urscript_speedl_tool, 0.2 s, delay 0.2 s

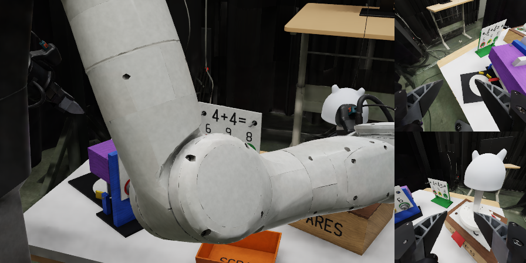R 238 420 812, -6 41 91, 100 2 6, 56. L -287 410 1043, 53 68 50, 58 13 -80, 70. Camera 611, 0 42 91, 100 0 0

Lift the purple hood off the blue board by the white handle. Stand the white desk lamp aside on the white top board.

speedl(in_tool([0.004, 0.105, -0.001, 0.09, 0.12, -0.03]), a=5) # right
rq_move(94) # right
speedl(in_tool([0.031, 0.040, 0.009, -0.25, -0.11, 0.35]), a=5) # left
rq_move(36) # left
